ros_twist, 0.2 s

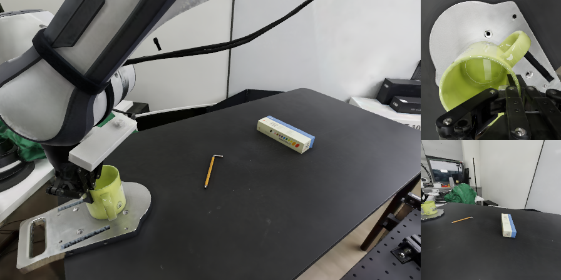R 543 416 96, 0 1 -100, -69 72 0, 6. Camera 127 380 471, 69 -46 -56, -54 -84 2

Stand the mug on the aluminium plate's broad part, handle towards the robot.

twist: {linear: {x: -0.001, y: -0.002, z: 0.001}, angular: {x: 0.00, y: 0.00, z: 0.00}}
gripper: {position: 0.000}
